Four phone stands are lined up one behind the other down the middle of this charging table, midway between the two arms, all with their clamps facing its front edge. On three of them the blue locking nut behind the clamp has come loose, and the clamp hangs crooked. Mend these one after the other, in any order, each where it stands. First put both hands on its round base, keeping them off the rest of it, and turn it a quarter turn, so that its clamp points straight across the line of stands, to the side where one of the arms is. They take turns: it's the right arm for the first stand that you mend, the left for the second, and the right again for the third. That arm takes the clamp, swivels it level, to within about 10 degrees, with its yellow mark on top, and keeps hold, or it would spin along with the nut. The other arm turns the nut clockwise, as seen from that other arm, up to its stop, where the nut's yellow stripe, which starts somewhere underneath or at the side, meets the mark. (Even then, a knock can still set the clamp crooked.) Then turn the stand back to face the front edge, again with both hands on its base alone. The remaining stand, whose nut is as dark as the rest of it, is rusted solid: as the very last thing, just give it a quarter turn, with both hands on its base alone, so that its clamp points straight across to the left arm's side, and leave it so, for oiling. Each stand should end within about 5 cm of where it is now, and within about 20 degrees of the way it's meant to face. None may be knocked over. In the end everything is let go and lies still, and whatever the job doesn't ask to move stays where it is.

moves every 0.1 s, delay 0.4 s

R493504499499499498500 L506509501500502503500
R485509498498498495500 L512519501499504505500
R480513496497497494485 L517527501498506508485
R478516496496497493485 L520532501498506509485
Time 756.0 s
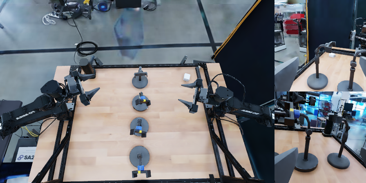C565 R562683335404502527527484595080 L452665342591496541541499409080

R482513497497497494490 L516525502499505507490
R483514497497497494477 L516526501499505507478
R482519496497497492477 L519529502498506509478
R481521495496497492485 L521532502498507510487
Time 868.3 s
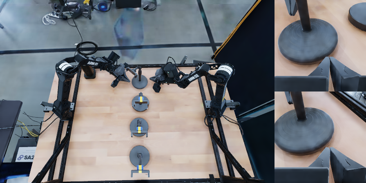C565 R526725380422552534540501592000 L491725374579551466460501408000

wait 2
R503499511501494500500 L499497487500494500500
R506498522501489500500 L497494474500488500500
R497498527501486500500 L502497467499486500500
R486499525501486499500 L507498470499486500500
R477503519501486499500 L517505479500486500500
R474507515501486500500 L525512487500486500500
R477508505500491500500 L524511497500492500500
R482507499 L517509502499497500500
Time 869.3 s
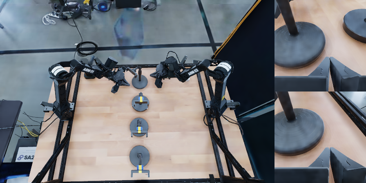C565 R526724388417552522526500596000 L491723365583551477474500403000

R488505495 L511504506
R492503494 L507503506
R495503491 L504500508
R496504489 L501499510
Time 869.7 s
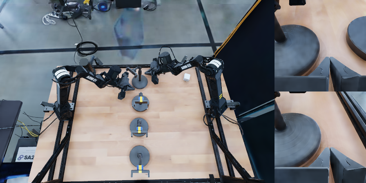C565 R518727393415551509511500599000 L499726360585551490488500401000

R501503490499502500500 L496500508501502500500
R506503490499503500500 L492500509501503500500
R508504489499504500500 L491500510501503500500
R507503489499503500500 L492500510501504500500
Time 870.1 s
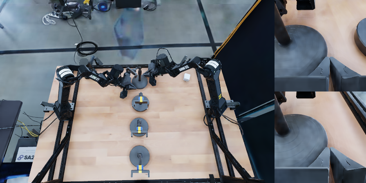C565 R514728390415552511512499599000 L502728362585551489488499401000

R507503489499503500500 L493500509501504500500
R506503488498503500500 L492500509501504500500
R505502488499504500500 L493500510501503500500
R505503488499504500500 L494500510501504500500
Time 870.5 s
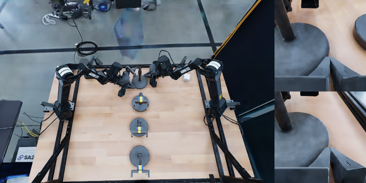C565 R517728389416551517519498598000 L499728364584551483482498402000

R504502488499503500500 L495500509501504500500
R504502488499503500500 L495501510501504500500
R503502488499504499500 L496500510502504500500
R503502487499504499500 L496501510501504500500
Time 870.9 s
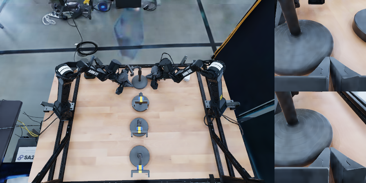C565 R519728386417551522525499597000 L496728367583551478476498403000

R502501488499504500500 L498500509501504500500
R502501487499503500500 L498501509501505500500
R503499495 L498499504501503500500
R504498502 L498498498
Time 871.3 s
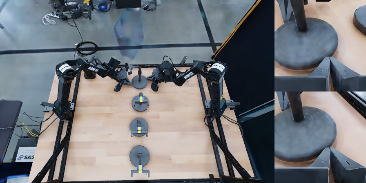C565 R521728383419551527531499595000 L494728370582550474470499405000

R508492504 L493493497
R512486501 L488487500
R516481496 L484481504
R517478494 L483477505
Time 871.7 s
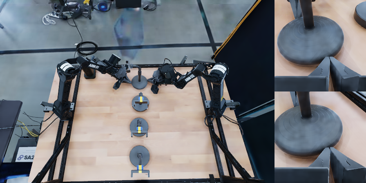C565 R522728379420552529534500594000 L493728373581551470466500406000

R511487496 L490485503
R503497498 L498494501
hold
hold
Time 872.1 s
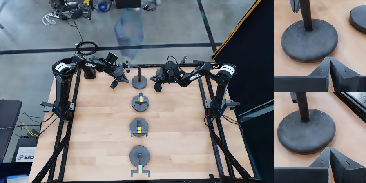C565 R527722379420552529534500594000 L488723374581551471466500406000

hold
hold
R506495497500497500514 L494496498500496501514
R511490493500492500512 L488490496500492501512
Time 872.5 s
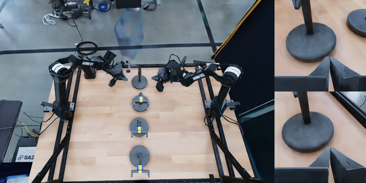C565 R529720379420552529534500594000 L487720374581551471466500406000

R518485489500487499540 L481485494500487501540
R521482486500485498540 L477482493500485501540
R523481485500484498540 L476481493500484501540
R523482485500484498540 L476481493500484500537
R518484489500487499528 L480484494500487500525
R514487491500490500514 L484488495500490501512
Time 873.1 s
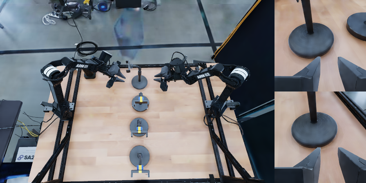C565 R534715376417552519522500597030 L482715372583552481478500403032

R507493496500495500500 L492494498500495501500
R502498498 L497498500
hold
hold
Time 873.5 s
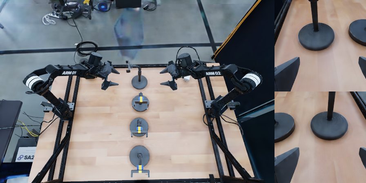C565 R542708371416554502503500600077 L473708370585553498497500400078

hold
hold
hold
hold
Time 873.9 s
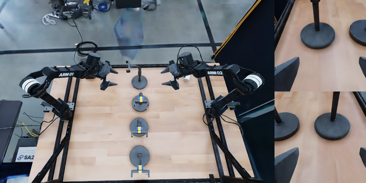C565 R543707370415553500500500600078 L472707370585553500500500400079

hold
hold
hold
hold
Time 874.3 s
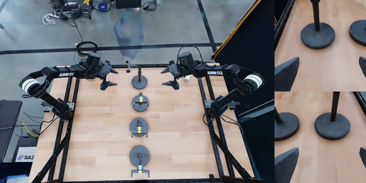C565 R543707370415553500500500600078 L472707370585553500500500400079

hold
hold
hold
hold
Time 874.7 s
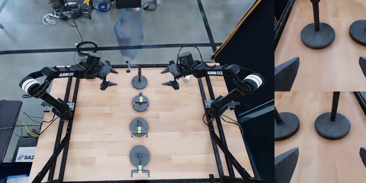C565 R543707370415553500500500600078 L472707370585553500500500400079

done
